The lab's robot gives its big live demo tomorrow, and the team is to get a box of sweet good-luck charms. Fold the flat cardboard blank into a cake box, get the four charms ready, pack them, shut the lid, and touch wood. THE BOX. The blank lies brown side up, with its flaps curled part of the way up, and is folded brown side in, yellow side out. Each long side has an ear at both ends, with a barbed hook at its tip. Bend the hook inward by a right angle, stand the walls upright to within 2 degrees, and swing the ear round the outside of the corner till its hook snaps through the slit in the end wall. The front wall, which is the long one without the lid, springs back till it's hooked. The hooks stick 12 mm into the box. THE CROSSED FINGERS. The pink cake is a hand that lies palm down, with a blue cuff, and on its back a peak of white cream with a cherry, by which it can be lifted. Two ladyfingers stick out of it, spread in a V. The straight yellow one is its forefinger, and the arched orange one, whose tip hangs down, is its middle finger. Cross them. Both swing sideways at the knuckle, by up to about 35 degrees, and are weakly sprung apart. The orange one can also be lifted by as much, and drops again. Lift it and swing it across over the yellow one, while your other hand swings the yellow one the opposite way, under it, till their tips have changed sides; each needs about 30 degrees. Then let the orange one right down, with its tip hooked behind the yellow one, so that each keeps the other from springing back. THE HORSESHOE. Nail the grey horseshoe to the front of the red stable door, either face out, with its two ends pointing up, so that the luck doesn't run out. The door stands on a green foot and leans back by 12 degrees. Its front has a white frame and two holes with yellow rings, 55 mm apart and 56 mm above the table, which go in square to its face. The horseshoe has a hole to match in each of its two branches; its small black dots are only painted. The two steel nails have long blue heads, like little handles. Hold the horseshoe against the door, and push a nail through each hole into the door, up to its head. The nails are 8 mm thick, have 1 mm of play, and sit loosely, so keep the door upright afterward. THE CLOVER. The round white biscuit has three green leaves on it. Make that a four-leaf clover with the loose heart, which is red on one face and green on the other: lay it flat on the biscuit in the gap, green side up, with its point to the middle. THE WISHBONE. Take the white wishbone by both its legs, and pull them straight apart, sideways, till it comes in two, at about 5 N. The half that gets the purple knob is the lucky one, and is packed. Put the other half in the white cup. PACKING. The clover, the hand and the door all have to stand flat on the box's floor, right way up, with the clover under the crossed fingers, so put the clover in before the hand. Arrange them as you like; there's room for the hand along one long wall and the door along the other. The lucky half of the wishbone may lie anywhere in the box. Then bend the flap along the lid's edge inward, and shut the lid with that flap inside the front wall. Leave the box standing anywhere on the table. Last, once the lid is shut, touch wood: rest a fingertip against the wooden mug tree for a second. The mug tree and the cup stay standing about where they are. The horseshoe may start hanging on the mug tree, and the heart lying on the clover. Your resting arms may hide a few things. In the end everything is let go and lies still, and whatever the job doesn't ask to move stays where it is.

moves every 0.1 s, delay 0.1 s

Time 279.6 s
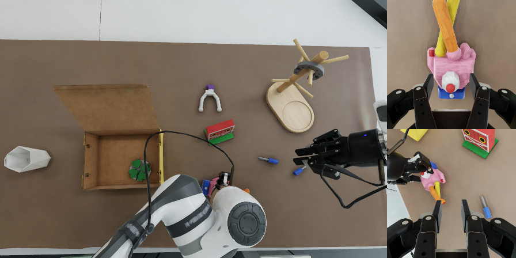C581 R569630249442581489549546574028e609554139 L525675221500600500480500402059e429567161

hold
hold
hold
L499500499499501500460
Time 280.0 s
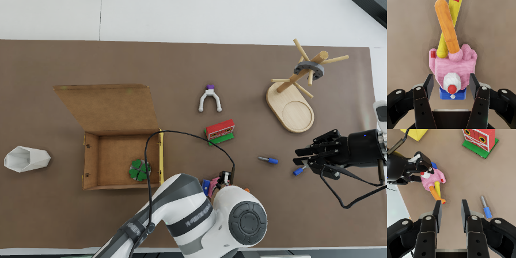C581 R569630249442581489549546574028e609554139 L525675222500600500480500402059e430567162

L499500499499501500460
L499500499499501500460
L499500499499500500460
L499500499499500500473
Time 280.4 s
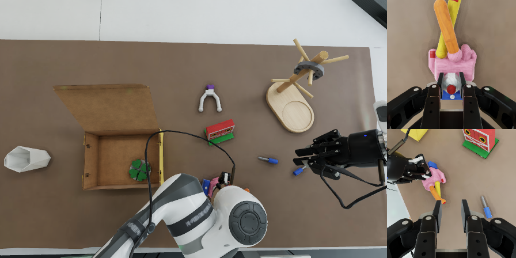C581 R569630249442581489549546574028e609554139 L525675221500600500479500402027e430567162

L499499499499500500473
L499499499499500500473
hold
hold
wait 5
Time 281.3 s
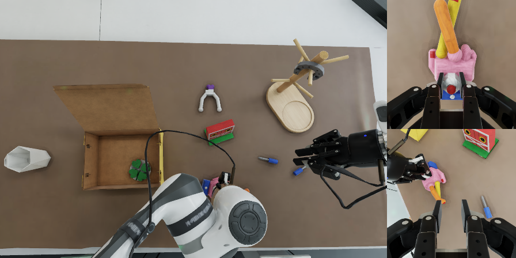C581 R569630249442581489549546574028e609554139 L525675222500600500479500402027e430567162

hold
hold
hold
L499484499
L500469499
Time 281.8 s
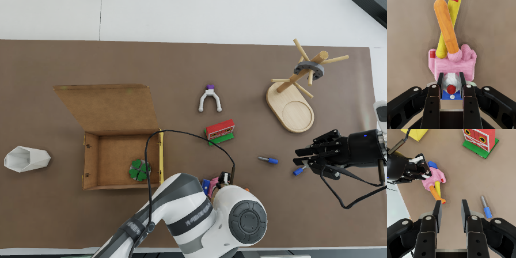C581 R569630249442581489549546574028e609554139 L525675221500600500479500402027e429567162

L494455499
L490444498501499498490
L471439494501497498490
L455439490501496498490
